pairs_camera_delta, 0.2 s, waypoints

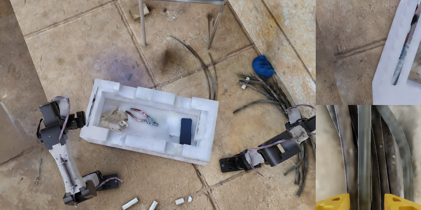R 697 97 1490, 30 -12 95, 89 -32 -33, 28. L -375 52 1233, -5 -20 98, 99 -13 3, 94. Camera 1511, -1 -27 -96

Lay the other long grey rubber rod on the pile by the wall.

R: position x=-2 y=+2 z=-1 rotation rx=-0.2 ry=-0.2 rz=+0.6 grip=+1 | L: position x=+0 y=+0 z=+0 grip=+1
